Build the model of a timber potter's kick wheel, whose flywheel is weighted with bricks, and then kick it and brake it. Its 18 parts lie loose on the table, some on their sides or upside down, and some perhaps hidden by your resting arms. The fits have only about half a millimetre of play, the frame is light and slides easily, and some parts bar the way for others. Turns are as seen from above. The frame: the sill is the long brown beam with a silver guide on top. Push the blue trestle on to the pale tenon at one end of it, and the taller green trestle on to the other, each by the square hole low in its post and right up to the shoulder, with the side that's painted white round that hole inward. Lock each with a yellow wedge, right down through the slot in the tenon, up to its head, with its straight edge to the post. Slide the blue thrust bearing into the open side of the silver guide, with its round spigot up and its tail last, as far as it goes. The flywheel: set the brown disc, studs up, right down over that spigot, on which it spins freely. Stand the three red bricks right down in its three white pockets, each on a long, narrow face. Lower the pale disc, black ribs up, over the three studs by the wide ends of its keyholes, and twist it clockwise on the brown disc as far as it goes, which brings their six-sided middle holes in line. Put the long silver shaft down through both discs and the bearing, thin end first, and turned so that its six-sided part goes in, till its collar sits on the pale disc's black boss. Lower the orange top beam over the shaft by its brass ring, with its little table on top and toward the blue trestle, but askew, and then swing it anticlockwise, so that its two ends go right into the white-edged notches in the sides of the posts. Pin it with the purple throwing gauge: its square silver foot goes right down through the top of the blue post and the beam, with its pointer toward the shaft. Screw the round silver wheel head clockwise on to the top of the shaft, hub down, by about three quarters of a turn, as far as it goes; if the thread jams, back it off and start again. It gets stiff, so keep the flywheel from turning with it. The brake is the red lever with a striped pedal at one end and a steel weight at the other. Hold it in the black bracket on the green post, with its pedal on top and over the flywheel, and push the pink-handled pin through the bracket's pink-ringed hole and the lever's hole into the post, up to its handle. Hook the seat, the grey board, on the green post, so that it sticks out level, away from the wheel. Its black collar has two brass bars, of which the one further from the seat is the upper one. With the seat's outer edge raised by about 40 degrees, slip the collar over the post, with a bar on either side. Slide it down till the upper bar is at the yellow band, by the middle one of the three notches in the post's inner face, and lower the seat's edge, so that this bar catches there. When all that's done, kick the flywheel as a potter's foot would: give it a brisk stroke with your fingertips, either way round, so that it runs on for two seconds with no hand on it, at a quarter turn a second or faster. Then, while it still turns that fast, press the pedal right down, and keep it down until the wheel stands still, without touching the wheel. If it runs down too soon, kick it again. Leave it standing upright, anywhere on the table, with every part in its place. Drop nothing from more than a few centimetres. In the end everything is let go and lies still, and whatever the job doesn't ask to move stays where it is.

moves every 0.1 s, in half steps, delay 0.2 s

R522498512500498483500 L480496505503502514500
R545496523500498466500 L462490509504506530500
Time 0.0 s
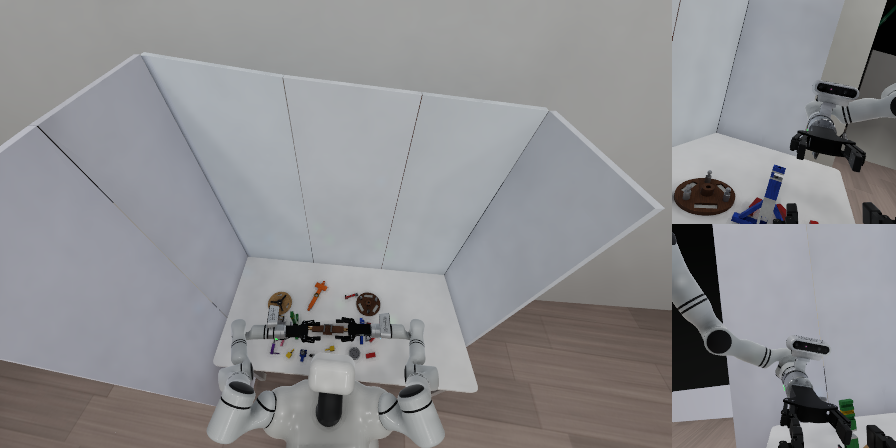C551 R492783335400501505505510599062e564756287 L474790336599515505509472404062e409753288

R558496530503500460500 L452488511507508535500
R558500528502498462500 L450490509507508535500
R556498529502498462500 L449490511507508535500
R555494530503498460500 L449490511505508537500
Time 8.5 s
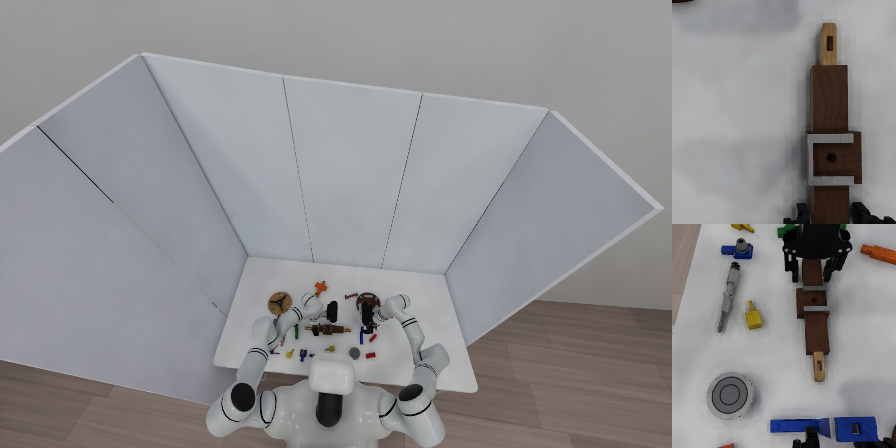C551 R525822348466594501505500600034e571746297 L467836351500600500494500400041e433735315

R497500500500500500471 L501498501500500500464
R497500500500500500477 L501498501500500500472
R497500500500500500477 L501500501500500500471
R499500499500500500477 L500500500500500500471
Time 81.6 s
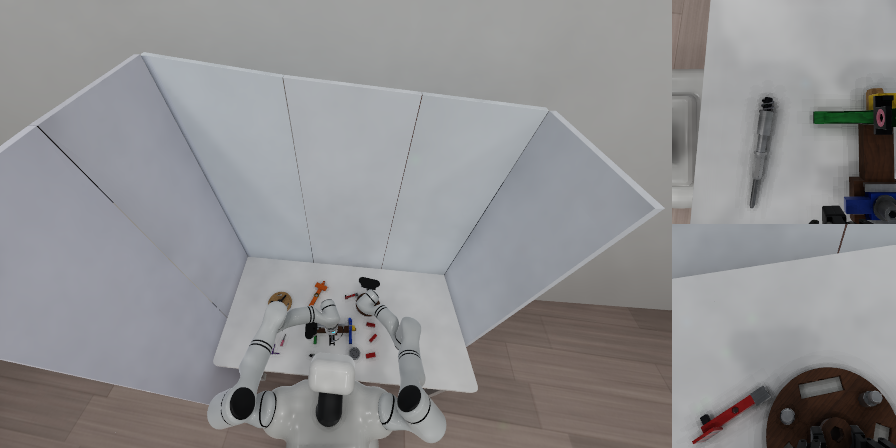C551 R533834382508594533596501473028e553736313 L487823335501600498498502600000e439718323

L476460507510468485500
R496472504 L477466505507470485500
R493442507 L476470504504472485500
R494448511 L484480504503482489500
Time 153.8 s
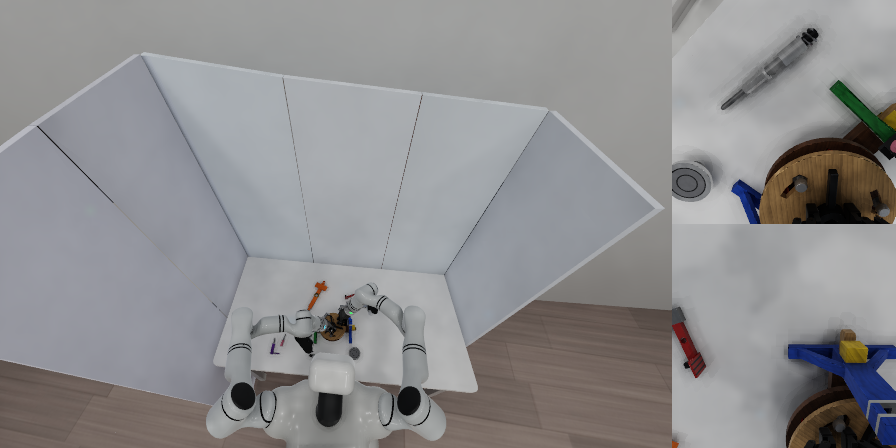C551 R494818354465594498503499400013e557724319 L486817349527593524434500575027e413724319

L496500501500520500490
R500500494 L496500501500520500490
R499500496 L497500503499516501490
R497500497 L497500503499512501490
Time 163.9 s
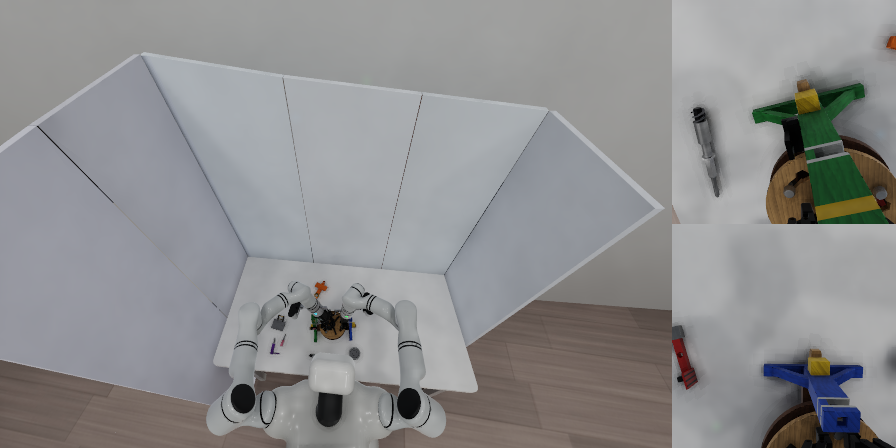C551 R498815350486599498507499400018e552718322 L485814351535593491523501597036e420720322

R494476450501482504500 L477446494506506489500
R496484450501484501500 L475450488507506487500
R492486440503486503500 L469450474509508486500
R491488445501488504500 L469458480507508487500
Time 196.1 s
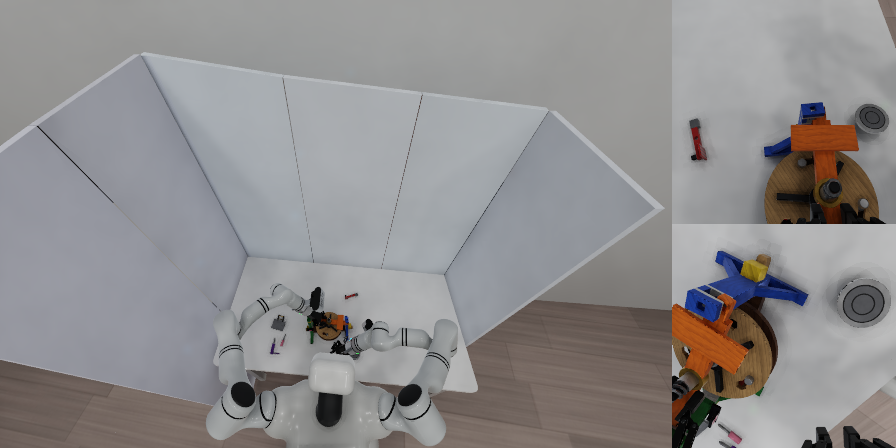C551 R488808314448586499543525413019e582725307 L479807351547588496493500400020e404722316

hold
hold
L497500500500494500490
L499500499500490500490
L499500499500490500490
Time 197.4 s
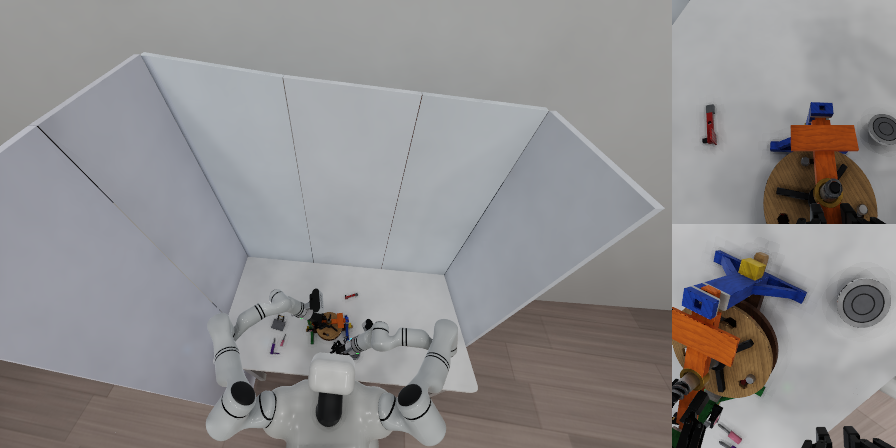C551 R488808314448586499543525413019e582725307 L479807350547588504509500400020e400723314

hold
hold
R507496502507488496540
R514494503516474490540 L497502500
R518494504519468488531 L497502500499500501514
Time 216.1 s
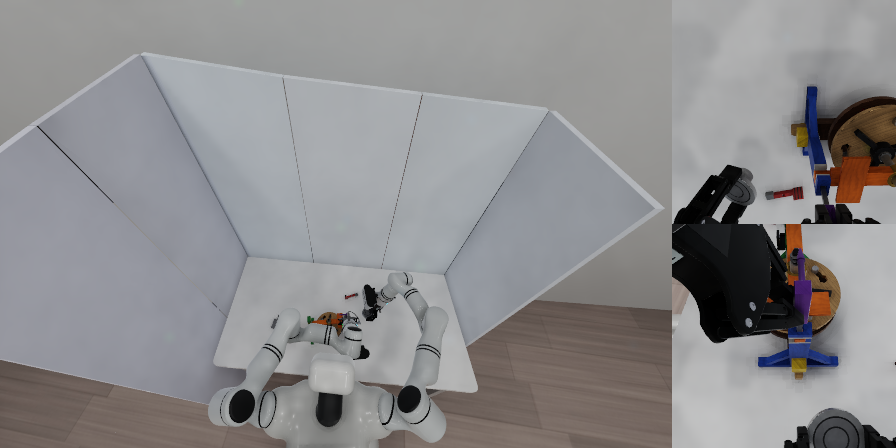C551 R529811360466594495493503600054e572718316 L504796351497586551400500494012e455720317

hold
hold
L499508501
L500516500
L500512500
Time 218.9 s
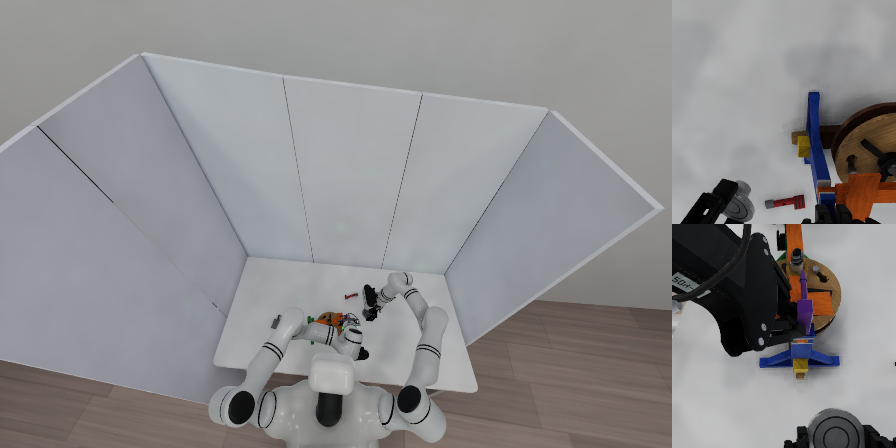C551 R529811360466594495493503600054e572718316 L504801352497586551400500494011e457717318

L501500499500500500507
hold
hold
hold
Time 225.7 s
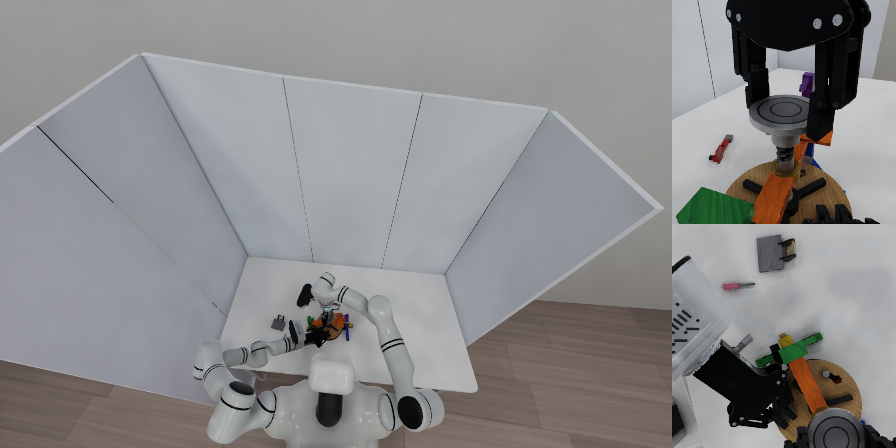C551 R483794351499600500534500594054e528704323 L483816340580550534539500408010e387734294

R500504500
R500510500
R500512500
R500512500
R500512500
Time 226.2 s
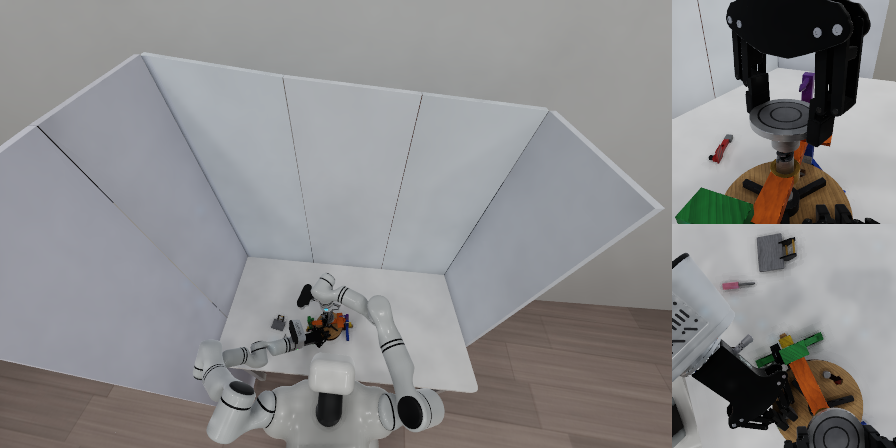C551 R483795351499600500534500594054e527704322 L483816340580550534539500408010e387734294

R500508500 Le499506490
Le499506490
hold
hold
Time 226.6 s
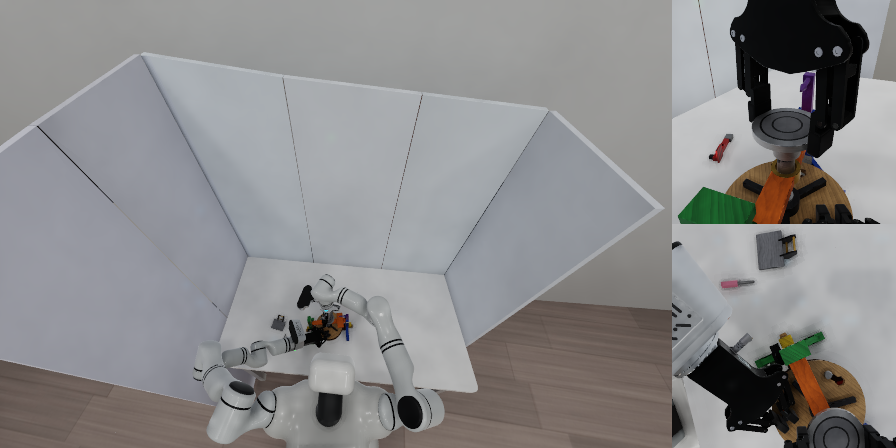C551 R483797350499600500534500594054e527706322 L483816340580550534539500408010e387734294

hold
R500502500
R500504500
hold
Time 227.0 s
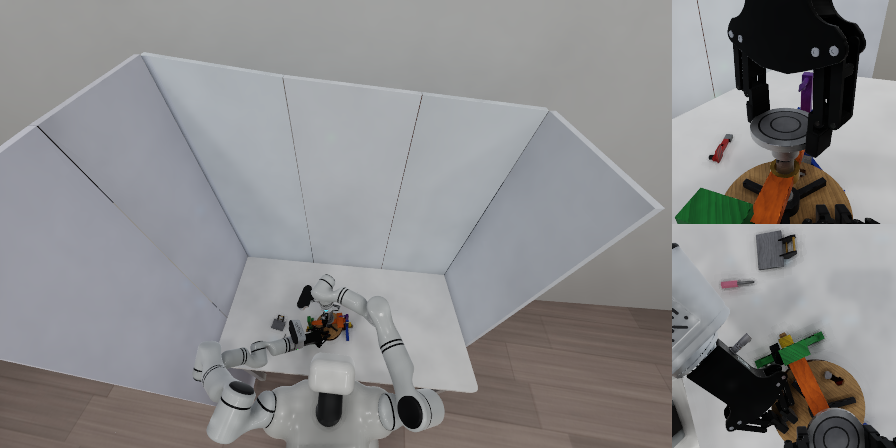C551 R483797350499600500534500594054e527706322 L483816340580550534539500408010e387734293

hold
hold
hold
R500502500499548499490
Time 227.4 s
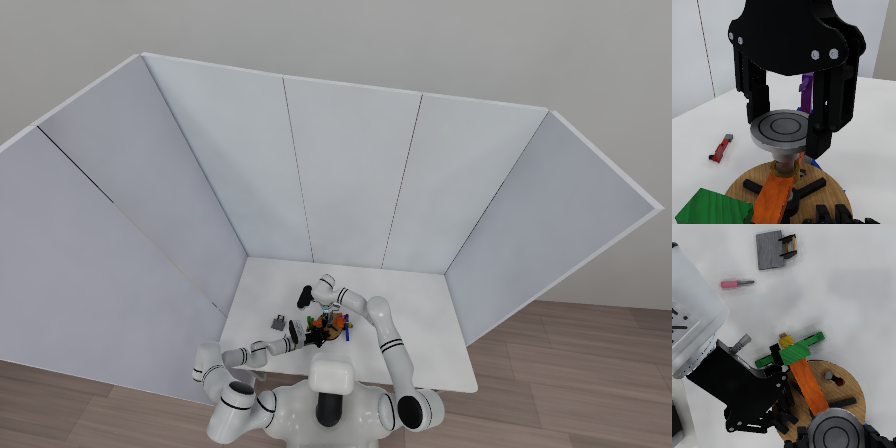C551 R483797350499600500534500594054e527706322 L483816340580550534539500408010e387734293

R500504500499594499490
R500504500500604500490
R500504500500604500490
R501502499500604500490
R500504497500606500490
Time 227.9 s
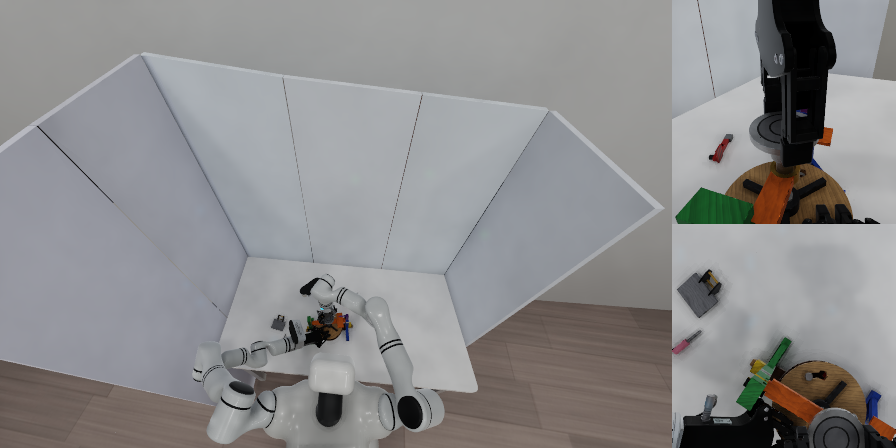C551 R483798351499600500590500544054e526706322 L483816340580550534539500408010e387734293

R500504500500604500490
R500504500499604501490
R499504499499604501490
R500504500500604500490e501514499
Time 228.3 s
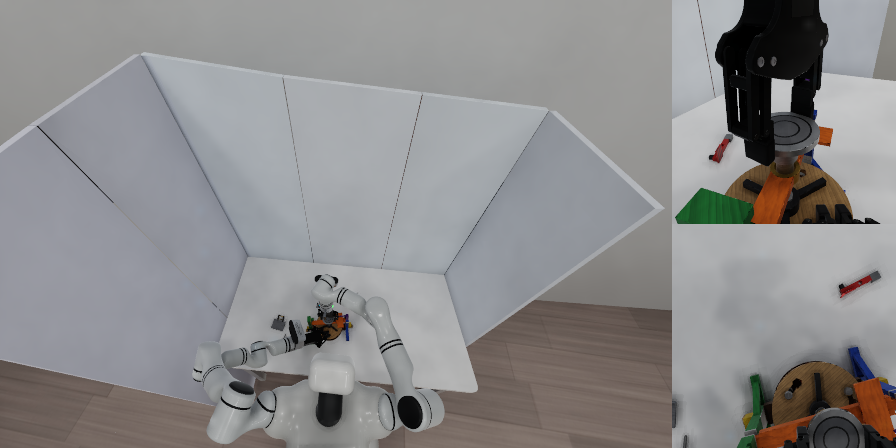C551 R483798351500600500593501464054e526707322 L483816340580550534539500408010e387734293

R500504500500606500490e501516499
R500504497500604500490
R500504497500556500490
R499502499499510501490
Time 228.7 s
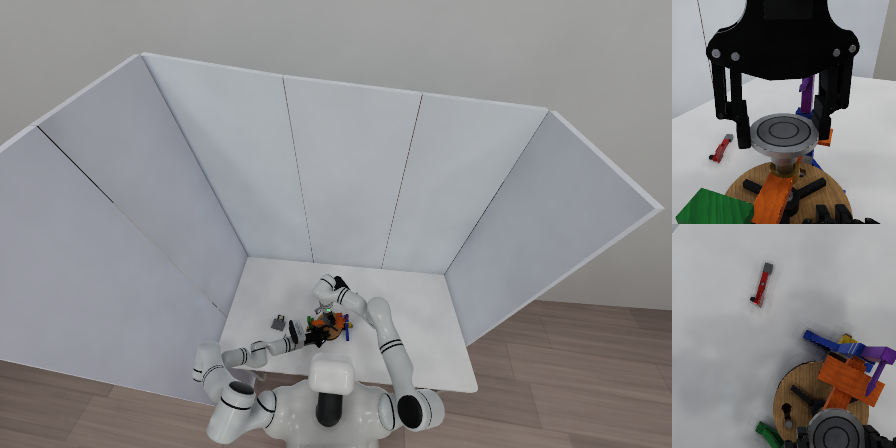C551 R483798351500600501537501407054e527708322 L483816340580550534539500408010e387734293

hold
hold
hold
R499502499500544500490
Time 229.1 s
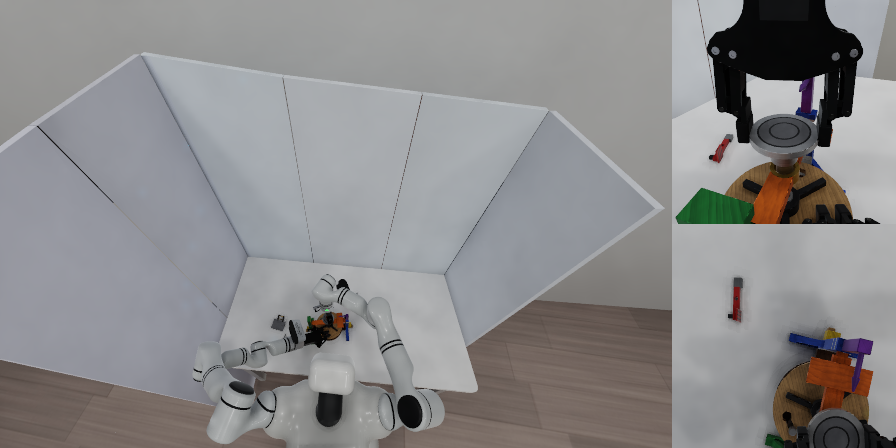C551 R483798351500600500533500406054e527708322 L483816340580550534539500408010e387734293

R499504499500588500490
R500504500500598500490
R500502500500598500490
R500502500500598500490
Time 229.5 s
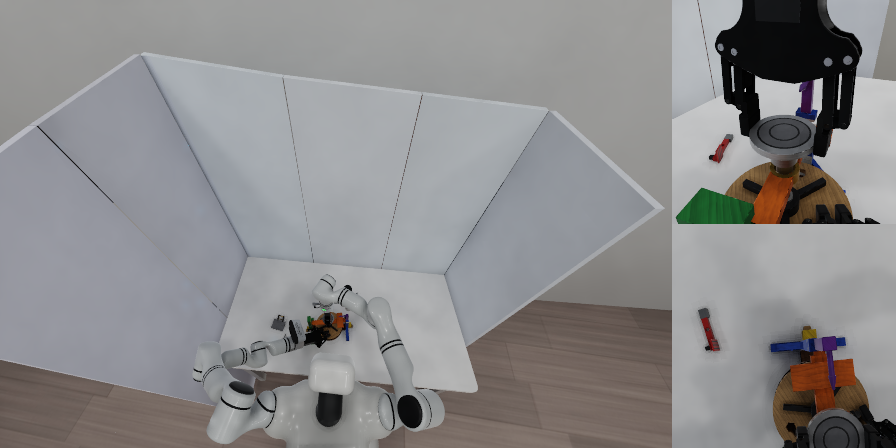C551 R483799351500600500490500401054e527708322 L483816340580550534539500408010e387734293

R500504500500598500490
R500504500500598500490
R500502500500596500490
R500502500500596500490
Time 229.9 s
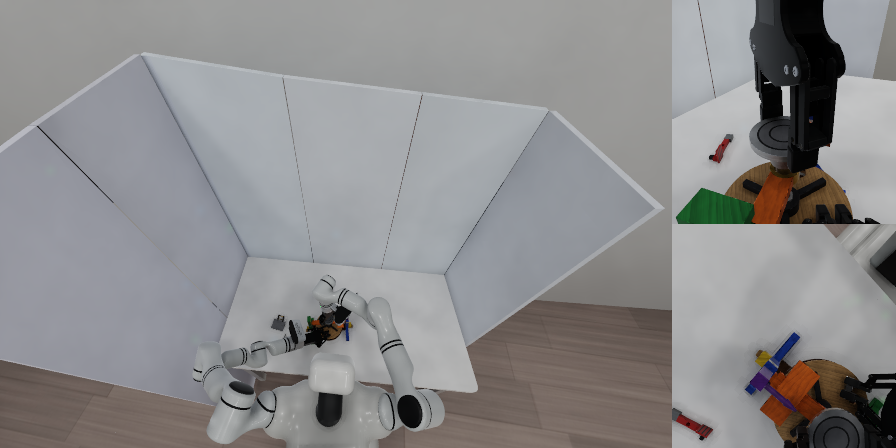C551 R483799351500600500417500444054e527709322 L483816340580550534539500408010e387734293

R500502500500598500490
R500502500500598500490
R500502500500598500490e501514499
R500502500500598500490e501516499
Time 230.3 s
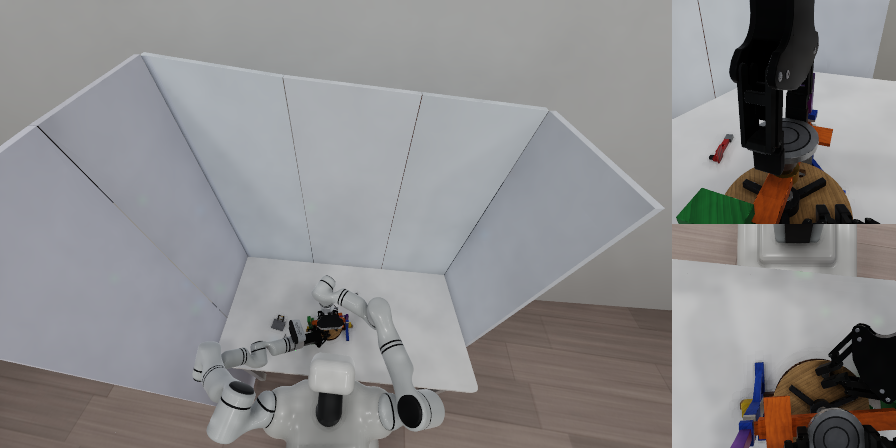C551 R483800351500600500401500516054e527710322 L483816340580550534539500408010e387734293

R501502499500598500490
R501502499500598500490
R501502499500600500490
R501502499500600500490
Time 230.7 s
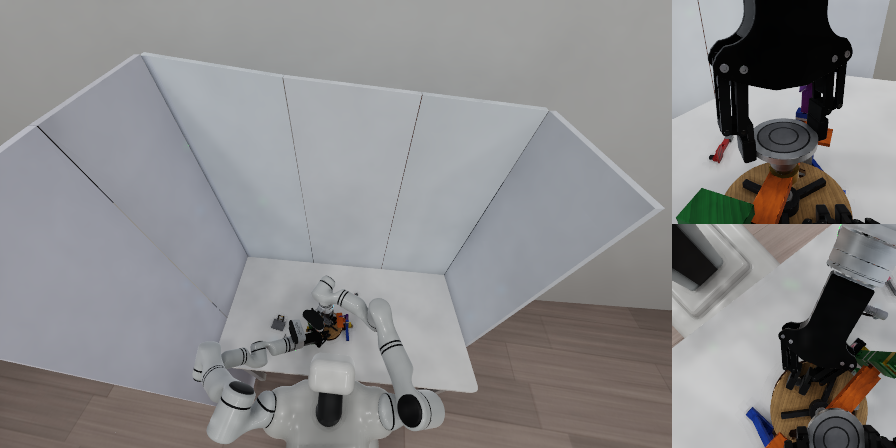C551 R483800351499600501440499580054e527711321 L483816340580550534539500408010e387734293

R503502500500600500490
R501500501500580500490
R500500503500562500490
R497500500500558500490 L503500497
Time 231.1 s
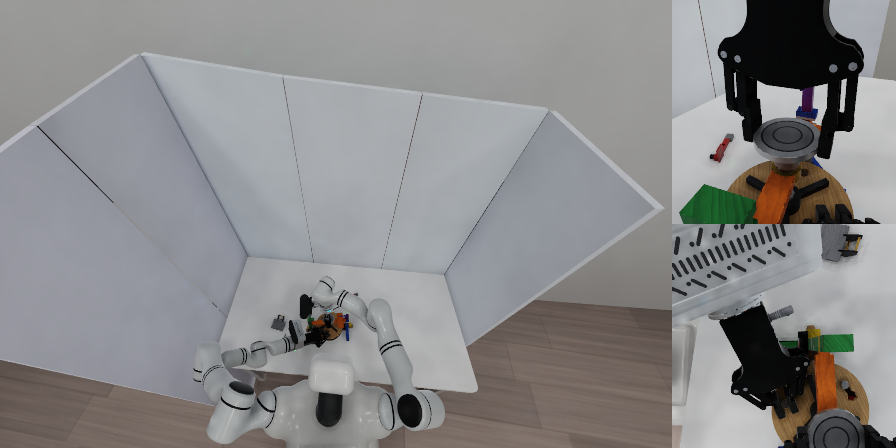C551 R483800350500600500507500600054e527712321 L483817341579550534539501408011e387734293

R494500500500558503490 L504500496
R493500501500532503490 L506500494
R492500500500506503490 L507498493
R492500500 L507498493
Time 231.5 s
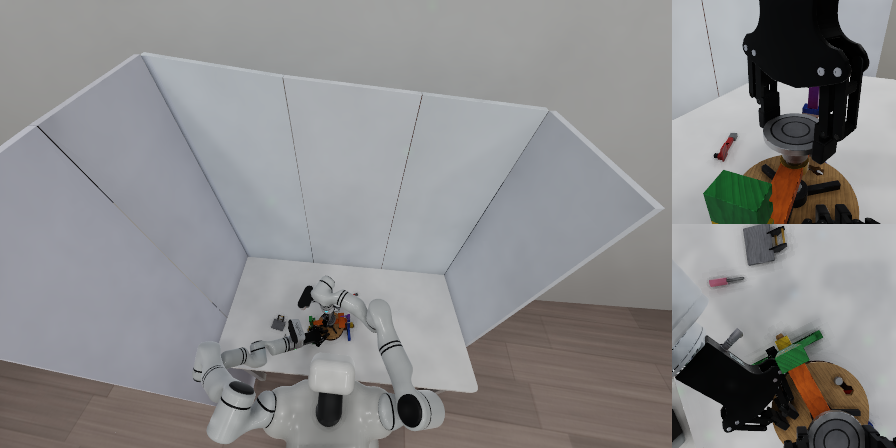C551 R484800351501600500542500591054e527712321 L482817342579550535540501408010e386734293

R492500500 L507500493
R492500500 L507500493
R492500500 L507498493
R492500500 L507498493
R492500500 L507500493
R492500500 L507500493
R492500500 L507498493
R492500500 L507498493
R492500500 L507500493
R492500500 L507500493
R492498500500478503490 L507498493
R492498500500454503490 L507498493
R492498500500470503490 L506500494500502500514
R492498500500494503490 L506500494500502500510
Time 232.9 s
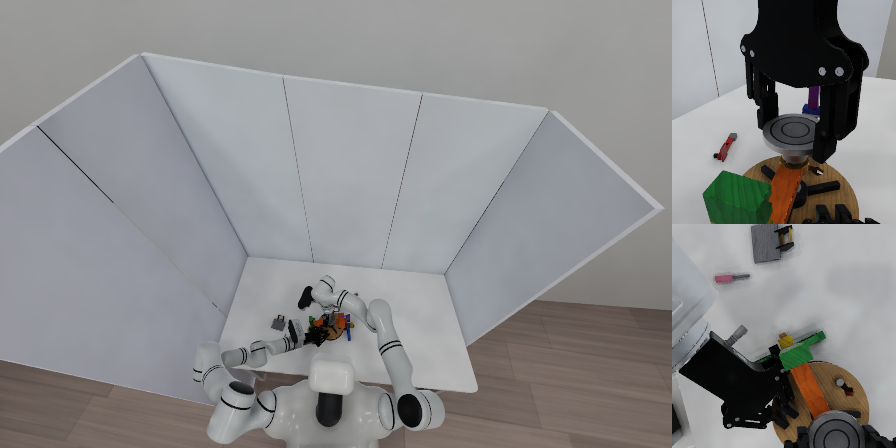C551 R484800351501600500525500597053e527712321 L483817341579550535540501408010e387734293

R493498501 L501500499500500500506
R493498501 L490504507
R493498501 L490506507
R494498500 L493504504
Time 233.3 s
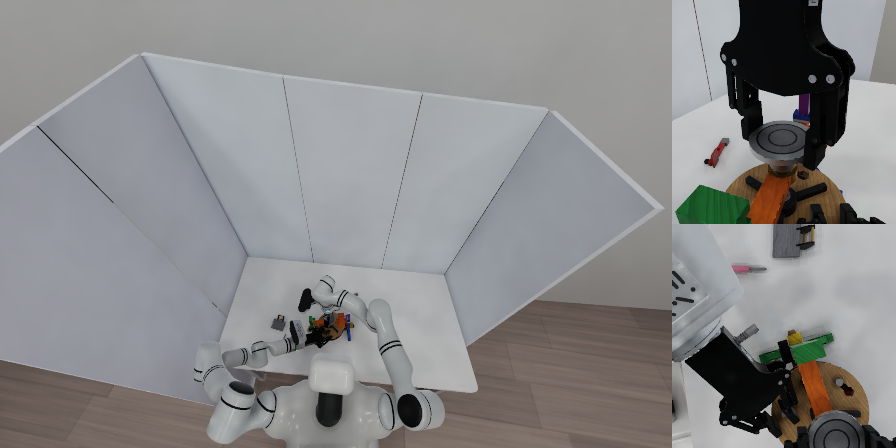C551 R484800351501600500522500597053e527712321 L485816340580549534538500408020e387735293

R494498500 L484496498
R494498500 L476490493
R494498500 L475488494
R494500500 L480490494
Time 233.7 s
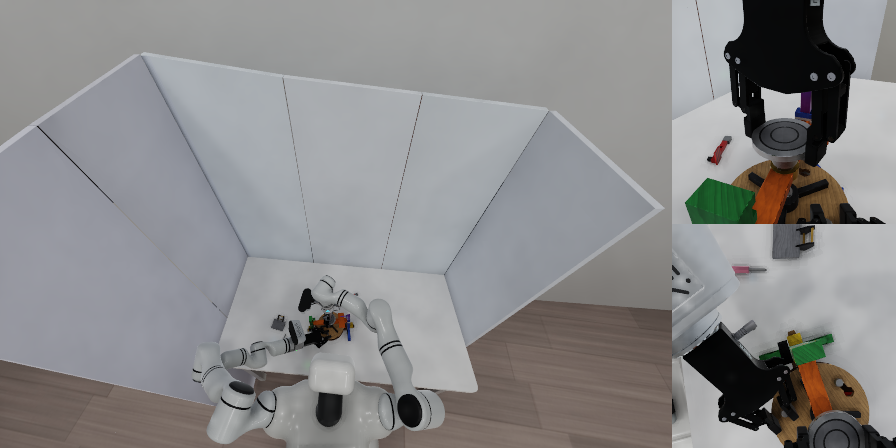C551 R484800351500600500523500597053e527712321 L482815339580550534539500408020e385734292

L486492494
L486494494
L487492496
L486494494
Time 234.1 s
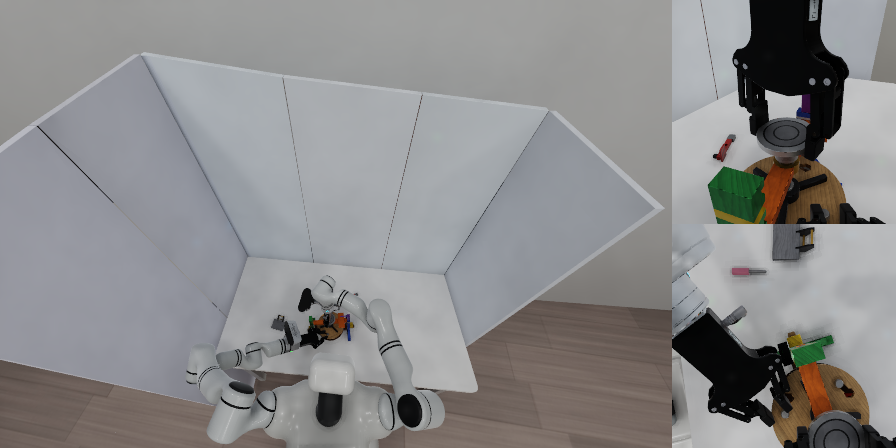C551 R484800351500600500523500597053e527712321 L479813339580549534539500408020e383731291

L489494494e489496486
L493496496e493500487
L496498499
hold
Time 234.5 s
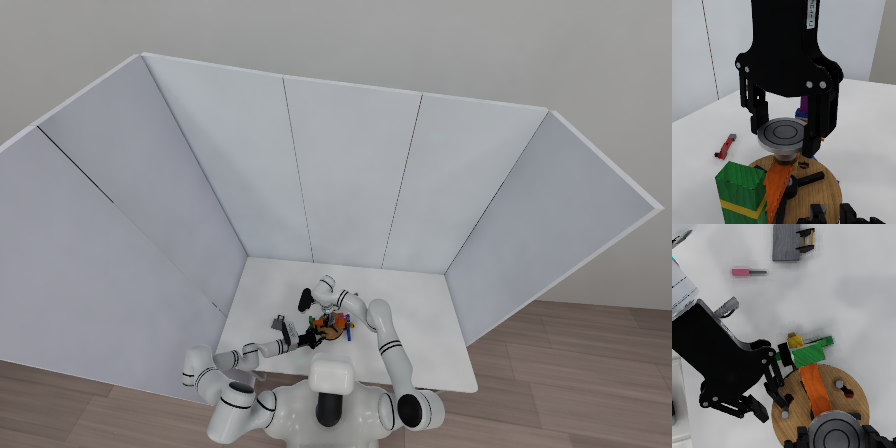C551 R483800351500600500523500597053e527712321 L477812337580549534539500408020e381730290

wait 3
R501500499500528500490
R501500499500558500490
R501500499500566500490
R503500500499566499490
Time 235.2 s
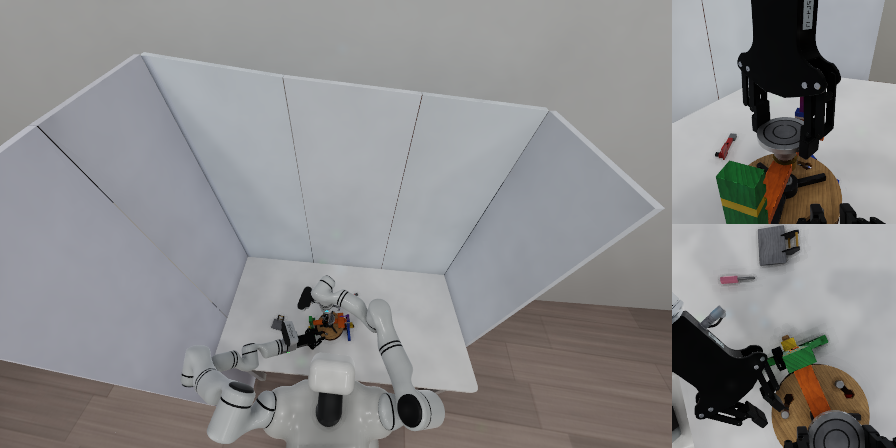C551 R483800351499600500543500590053e526712321 L477812337580550534539500408020e381730289

R503500500499566499490
R503500497499566499490
R503500497499536499490
R503500497499506499490
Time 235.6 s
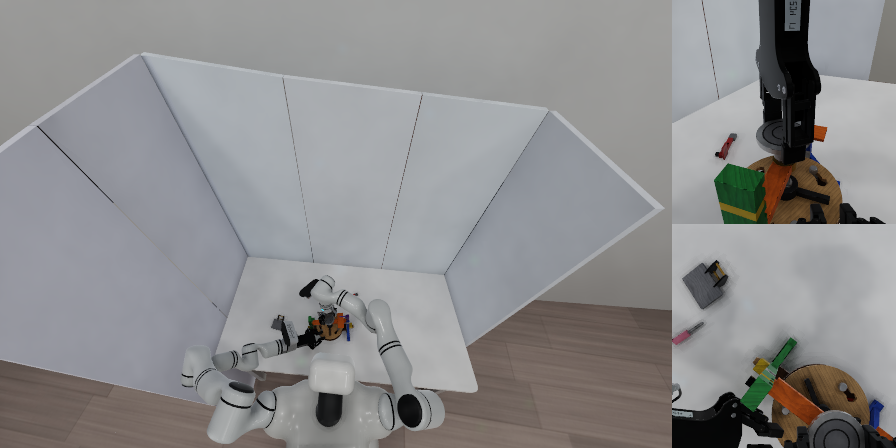C551 R483800351500600501582500557053e526712321 L477812337580550534539500408020e381730289

R501500496500500500514
R503500497500500500509
R506500500499500499508
R511500503
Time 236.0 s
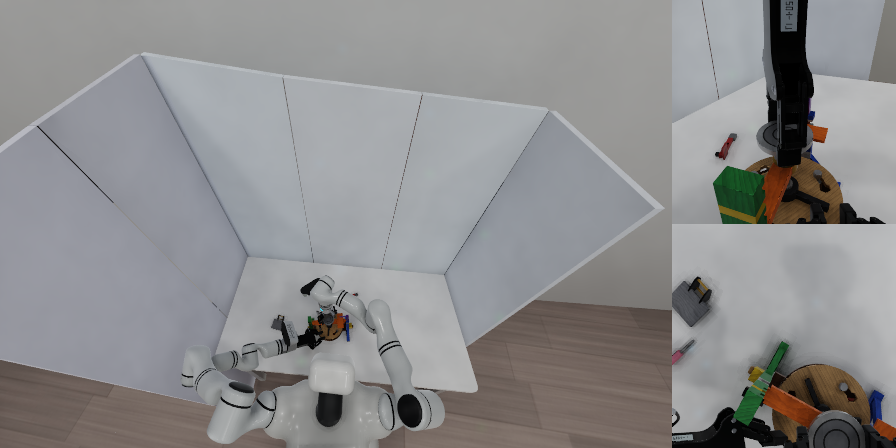C551 R482800350499600500583501555060e526713321 L477812337580550534539500408020e381730289

R506498500
hold
hold
R503474500
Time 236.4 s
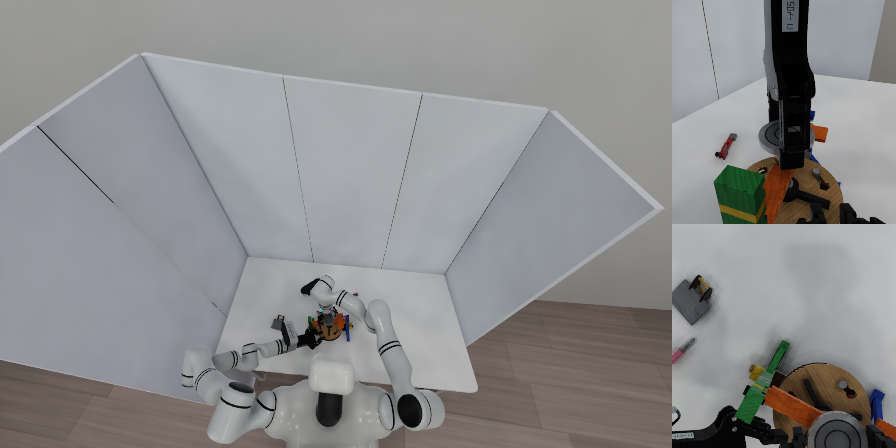C551 R483800350500600500584500555061e526712321 L477812337580550534539500408020e381730289

R503450500
R499462504
R501488504
hold
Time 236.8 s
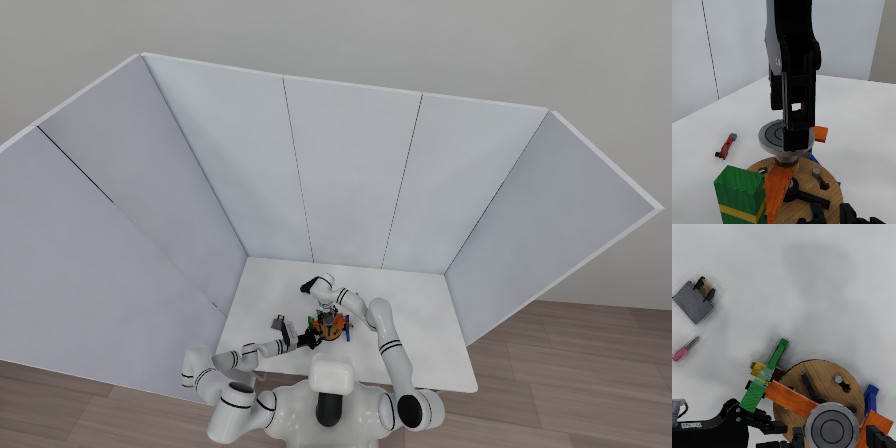C551 R483794350500600500584500555061e526710322 L477812337580550534539500408020e381730289

hold
R514490528511506503472 L485496487496498504506
R526480553521512507472 L469490477490494507506
R533480557520512506482 L466494480490494507500
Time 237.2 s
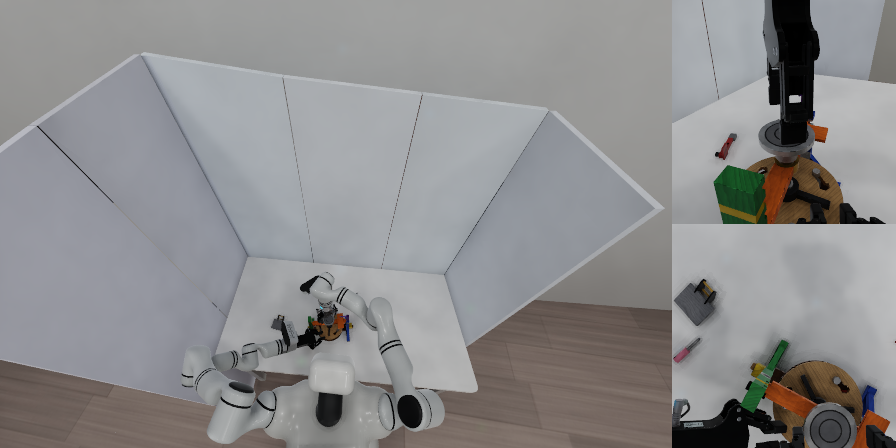C551 R483793352499600503584499554052e529709322 L476811336579550534539500408021e380728289

R539500554517512506500 L466498491487492510500
R542516554517510506500 L466500494484488513500
R549522553515510504500 L467502498484488513500
R545526549514510506500 L465504498481486512500
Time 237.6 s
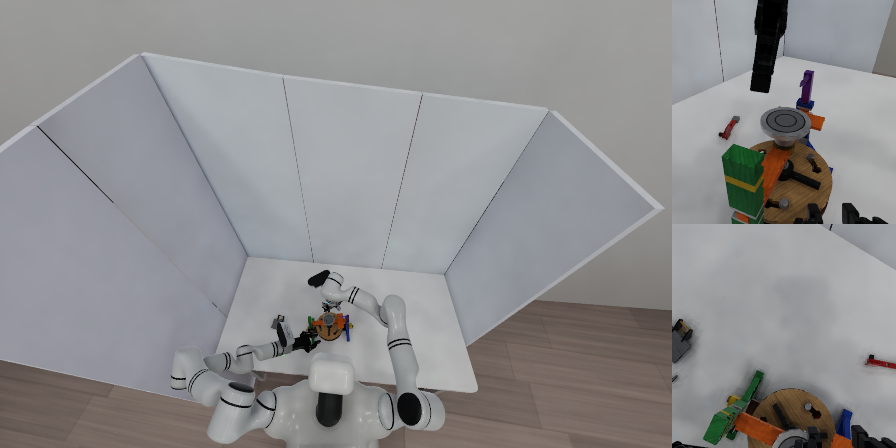C551 R490792363495598517588497546034e540710324 L470810333574559533545494411024e376723287

R545534549514510506500 L460504499483486514500
R543536544514510506500 L463502500486488514500
R539542540513508507500 L462502501486486514500
R539548540513508507500 L459502501484486513500
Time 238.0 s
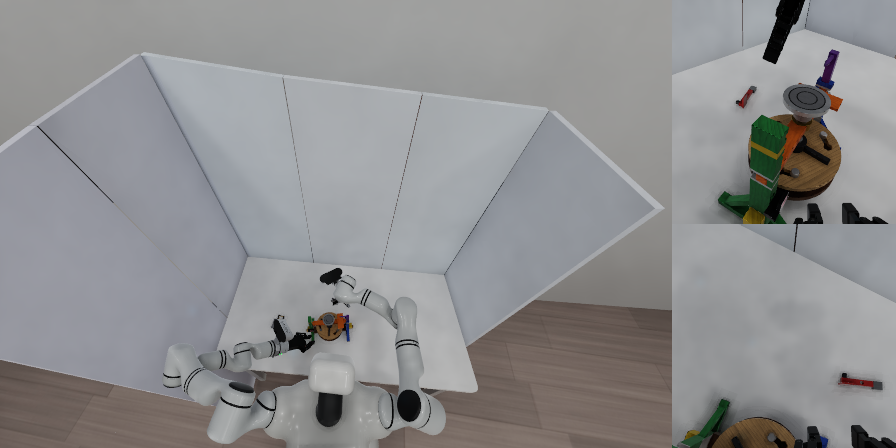C551 R499798373492596527592496540034e549715323 L462811332565569532555487417024e374716288

R539548537513508504500 L459504501484486513500
R529552533513508507500 L458506502486486514500
R524558530514508509500 L456506501486486514500
R524560524513508507500 L458506502487486515500
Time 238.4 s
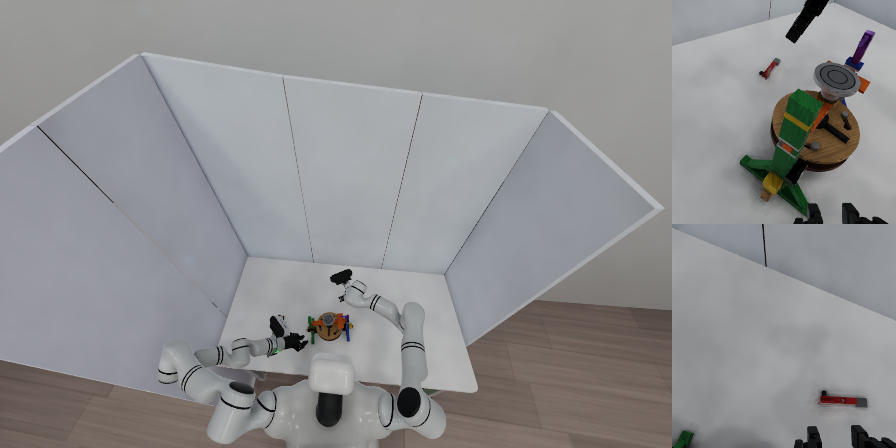C551 R505807382489592537594497534034e556722320 L454811332555578530565483426025e373711290

R511564517510506507500 L458508502487484515500e499490501
R500570511510506507500 L455508502487482515500
R494566503508506506500e485552473 L458510499487484513500
R494538497 L453512501487482515500
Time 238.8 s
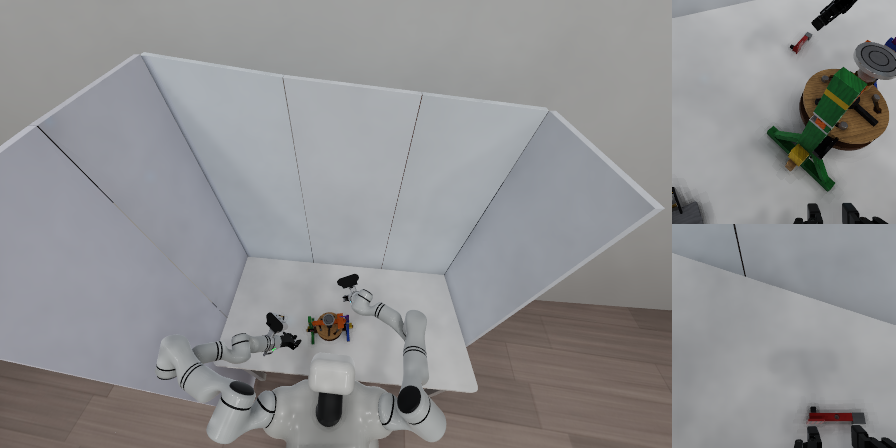C551 R509820387487588546596499529034e558730316 L445813333543586528575484436025e373707292

R494512497 L446514505484476518500
L445520504484476521500
L450520506487476521500e513518516
L475512502491486511500e507518507
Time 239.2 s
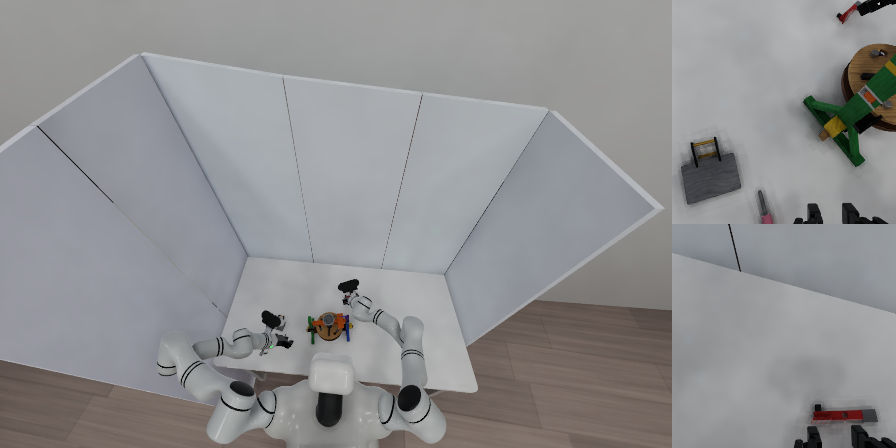C551 R508825386487587548596500527034e556735313 L434816333527593524586488451025e374707294

L482516498491486511500
L473522498490482515500
L482516504493486513500
L490516504496490510500
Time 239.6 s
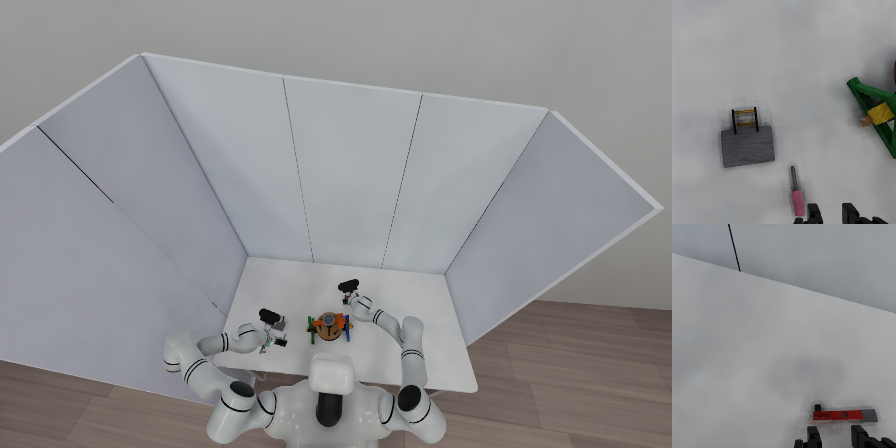C551 R508825386487587548596500527034e556735313 L428819333514597520593494463025e376709297

L496518501497492506500
L499516501499494504500
L494516500497496506500
L496514501497496506500
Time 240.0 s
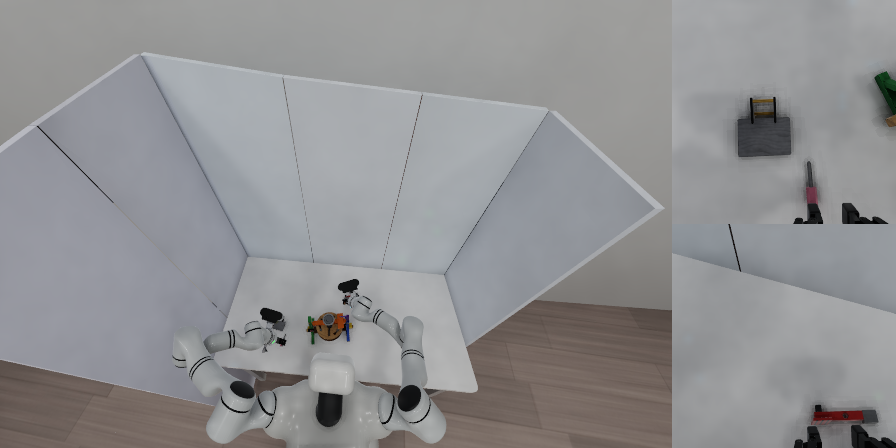C551 R508825386487587548596500527034e556735313 L426822334508598519595498470025e379713300

L496514501499496504500
L497514500497496503500
L497510500
L500504500
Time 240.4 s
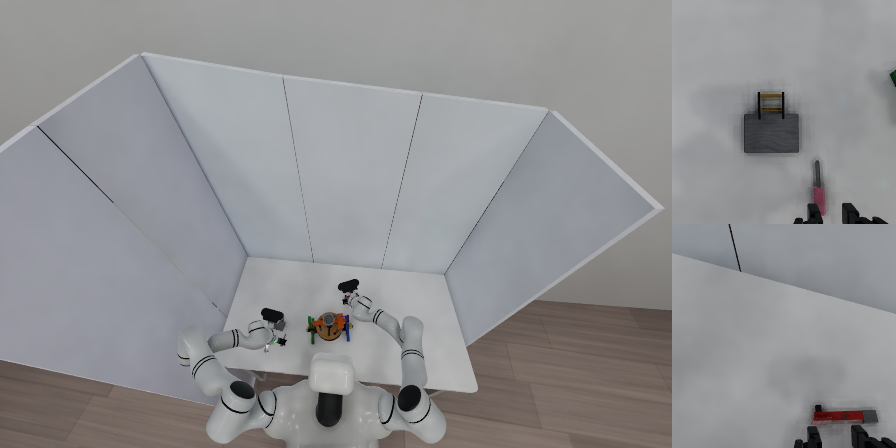C551 R508825386487587548596500527034e556735313 L425825335504598518596501473025e381715301

hold
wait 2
R494514508 L503518500
R490526515 L503530503
R486526511 L506532503
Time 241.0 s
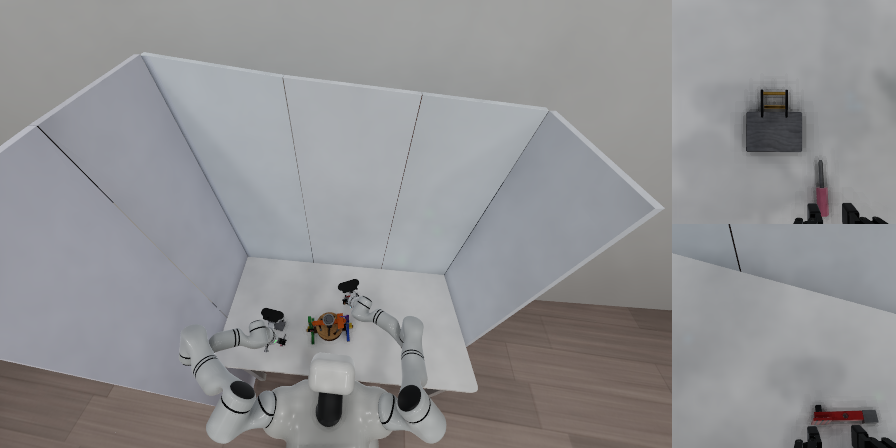C551 R508826387487587548596499527034e555736313 L425827335504598517596501474025e382716301

R484520510 L503526503
R490510504 L503514500
R491508503 L501512501
R494512506 L501514501
